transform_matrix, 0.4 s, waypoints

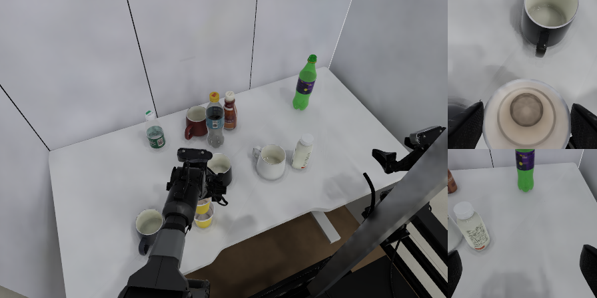R 99 -314 256, 87 -1 -49, -2 -100 -2, 100. L 222 190 182, 35 -19 -92, -47 -88 0, 72. Camera -176 293 921, 54 -24 -81, -40 -92 0
right matrix: 0.491 -0.024 0.871 0.099 -0.026 -1.000 -0.013 -0.314 0.871 -0.016 -0.491 0.256; gripper: 0.100
left matrix: 0.809 -0.468 0.355 0.222 -0.428 -0.884 -0.190 0.190 0.402 0.002 -0.915 0.182; gripper: 0.072

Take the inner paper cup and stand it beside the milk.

right matrix: 0.424 0.356 0.833 0.119 0.253 -0.929 0.269 -0.273 0.870 0.097 -0.484 0.239
left matrix: 0.521 -0.751 0.406 0.203 -0.685 -0.652 -0.326 0.152 0.510 -0.108 -0.854 0.191; gripper: 0.071
